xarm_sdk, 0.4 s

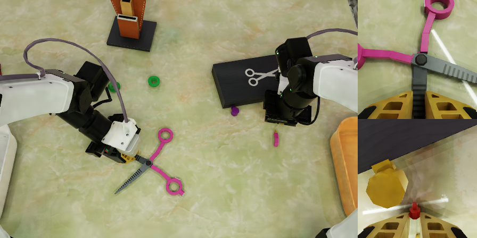R 323 -267 15, 9 -3 -100, -18 -98 1, 8. L 235 82 15, -31 -63 -71, -90 44 0, 12. Camera 2 3 707, 42 -4 -91, -2 -100 4
right.set_servo_cartesian([323.0, -266.7, 14.7, 179.5, -5.4, -10.5])
right.set_gripper_position(77)
left.set_servo_cartesian([235.3, 81.5, 14.8, 179.9, -44.6, -116.1])
left.set_gripper_position(108)

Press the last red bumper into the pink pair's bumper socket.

right.set_servo_cartesian([318.1, -263.7, 52.9, 179.4, -5.0, -9.6])
right.set_gripper_position(0)
left.set_servo_cartesian([235.0, 81.3, 14.7, 180.0, -44.8, -116.1])
left.set_gripper_position(0)
